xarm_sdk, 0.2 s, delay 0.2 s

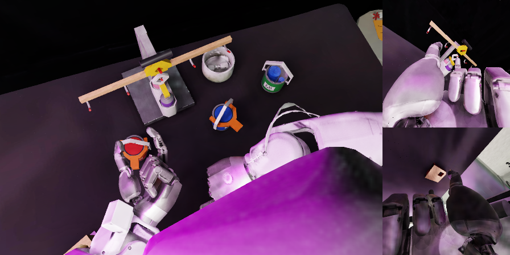R 228 -6 51, -18 7 -98, -31 -95 -1, 68, tips -51 -60 196, -48 -144 201, -24 -81 96, -2 -80 90, 17 -88 80. L 397 141 197, 92 12 37, 13 -99 -1, 54, tips -48 66 189, -47 135 195, -24 86 93, -4 87 86, 15 92 76. Camera 187 88 795, 31 -10 -94, -31 -95 0
right.set_servo_cartesian([227.8, -5.9, 51.4, -179.6, 11.1, -17.9])
right.set_gripper_position(616)
right.move_thumb(-50.7, -60.1, 196.1)
right.move_index(-48.2, -144.4, 200.9)
right.move_middle(-23.5, -80.7, 96.0)
right.move_ring(-1.9, -80.4, 89.5)
right.move_little(16.9, -87.8, 80.3)
left.set_servo_cartesian([396.7, 141.4, 197.0, -1.5, -68.6, -171.2])
left.set_gripper_position(486)
left.move_thumb(-48.0, 66.2, 188.7)
left.move_index(-47.2, 135.4, 194.7)
left.move_middle(-24.2, 86.4, 93.0)
left.move_ring(-4.4, 86.5, 86.1)
left.move_little(14.6, 91.9, 75.9)

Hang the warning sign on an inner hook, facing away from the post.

right.set_servo_cartesian([223.3, -0.1, 43.5, -180.0, 9.7, -16.4])
right.set_gripper_position(608)
right.move_thumb(-50.8, -59.9, 196.1)
right.move_index(-47.9, -143.7, 200.9)
left.set_servo_cartesian([396.7, 141.6, 197.1, -1.7, -68.6, -171.0])
left.set_gripper_position(509)
left.move_thumb(-47.7, 66.8, 188.7)
left.move_index(-46.9, 134.6, 194.7)
